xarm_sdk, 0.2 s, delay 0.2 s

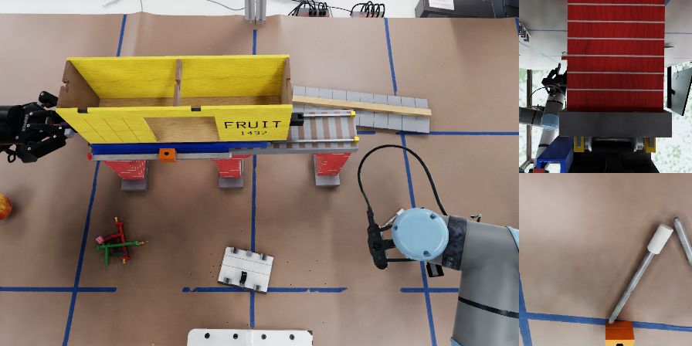R 296 -402 47, 6 -49 -87, 99 11 1, 44. L 503 316 233, 2 -100 0, 100 2 0, 21. Camera 188 -17 806, 35 -1 -94, -1 -100 1
right.set_servo_cartesian([295.7, -402.3, 47.3, 179.2, 29.6, 95.9])
right.set_gripper_position(422)
left.set_servo_cartesian([503.1, 316.1, 233.0, -51.8, 89.7, -140.6])
left.set_gripper_position(207)

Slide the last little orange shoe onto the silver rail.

right.set_servo_cartesian([296.7, -413.0, 26.4, 179.2, 29.7, 95.8])
right.set_gripper_position(418)
left.set_servo_cartesian([503.3, 316.3, 232.8, -58.1, 89.6, -146.9])
left.set_gripper_position(0)
